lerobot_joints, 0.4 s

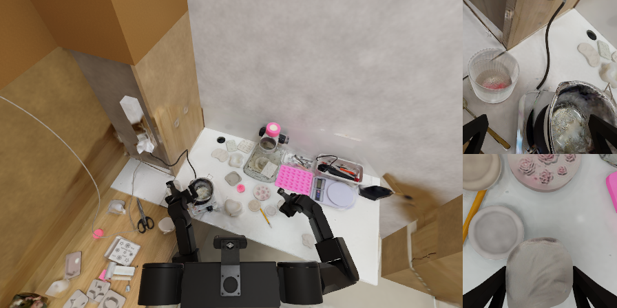R joints -14 40 15 -92 -42 36 70, 406 -288 56, 31 29 -91, 75 -66 4, 61. L joints 8 7 8 114 6 16 -69, 451 221 148, 79 0 -61, 28 -88 37, 99. Camera -99 7 1268, 57 -2 -82, -2 -100 1
{"right_j1.pos": -13.6, "right_j2.pos": 39.9, "right_j3.pos": 14.9, "right_j4.pos": -91.7, "right_j5.pos": -42.3, "right_j6.pos": 36.3, "right_j7.pos": 69.7, "right_grip.pos": 61, "left_j1.pos": 8.4, "left_j2.pos": 7.5, "left_j3.pos": 8.1, "left_j4.pos": 113.7, "left_j5.pos": 6.2, "left_j6.pos": 15.8, "left_j7.pos": -68.5, "left_grip.pos": 99}

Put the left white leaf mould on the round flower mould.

{"right_j1.pos": -28.1, "right_j2.pos": 27.5, "right_j3.pos": 23.8, "right_j4.pos": -79.8, "right_j5.pos": -37.4, "right_j6.pos": 33.0, "right_j7.pos": 72.2, "right_grip.pos": 47, "left_j1.pos": 8.0, "left_j2.pos": 7.6, "left_j3.pos": 8.0, "left_j4.pos": 113.6, "left_j5.pos": 6.2, "left_j6.pos": 15.7, "left_j7.pos": -68.1, "left_grip.pos": 99}
